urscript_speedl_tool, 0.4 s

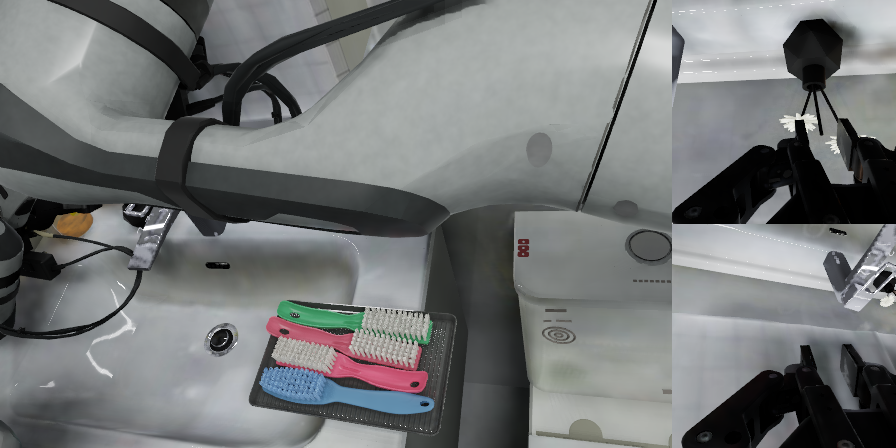R -276 309 478, -16 84 52, -99 -14 -9, 25. L -615 596 683, 27 64 71, -94 2 34, 26. Camera 715, -23 74 63, 96 29 0

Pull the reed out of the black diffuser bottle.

speedl(in_tool([0.000, 0.000, 0.000, 0.00, 0.00, 0.00]), a=5) # right
rq_move(180) # right
speedl(in_tool([0.005, 0.000, 0.026, 0.00, 0.00, 0.00]), a=5) # left
rq_move(186) # left
